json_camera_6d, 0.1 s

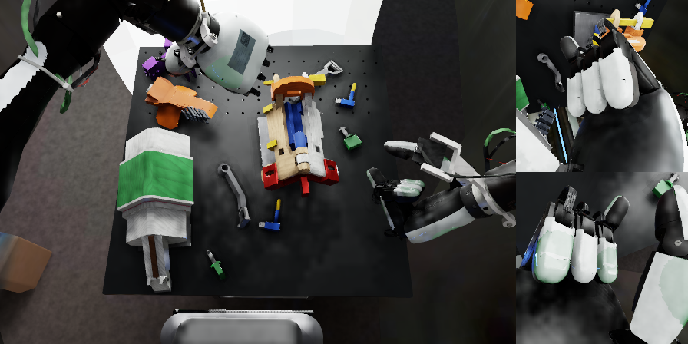R 194 -16 654, -30 -55 78, 46 -80 -38, 30, tips 40 99 69, 43 47 77, 23 76 1, 39 72 -12, 53 71 -25. L -82 -152 660, -40 43 81, 92 23 33, 65, tips 31 -118 78, 35 -30 88, 15 -76 10, 30 -76 -4, 44 -76 -15. Camera 700, -3 -39 -92
{"right": {"position": [0.194, -0.016, 0.654], "rotation": [-0.837, -0.243, -0.491, 0.458, -0.802, -0.384], "gripper": 0.030, "thumb": [0.040, 0.099, 0.069], "index": [0.043, 0.047, 0.077], "middle": [0.023, 0.076, 0.001], "ring": [0.039, 0.072, -0.012], "little": [0.053, 0.071, -0.025]}, "left": {"position": [-0.082, -0.152, 0.660], "rotation": [0.038, -0.872, 0.488, 0.916, 0.225, 0.331], "gripper": 0.065, "thumb": [0.031, -0.118, 0.078], "index": [0.035, -0.030, 0.088], "middle": [0.015, -0.076, 0.010], "ring": [0.030, -0.076, -0.004], "little": [0.044, -0.076, -0.015]}}

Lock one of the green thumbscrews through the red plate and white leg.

{"right": {"position": [0.202, -0.009, 0.658], "rotation": [-0.745, -0.473, -0.470, 0.612, -0.765, -0.202], "gripper": 0.041, "thumb": [0.040, 0.100, 0.069], "index": [0.043, 0.046, 0.077], "middle": [0.023, 0.076, 0.001], "ring": [0.039, 0.072, -0.012], "little": [0.053, 0.071, -0.025]}, "left": {"position": [-0.082, -0.152, 0.660], "rotation": [0.038, -0.873, 0.487, 0.916, 0.225, 0.332], "gripper": 0.070, "thumb": [0.031, -0.117, 0.078], "index": [0.035, -0.030, 0.088], "middle": [0.015, -0.076, 0.010], "ring": [0.030, -0.076, -0.004], "little": [0.044, -0.076, -0.015]}}
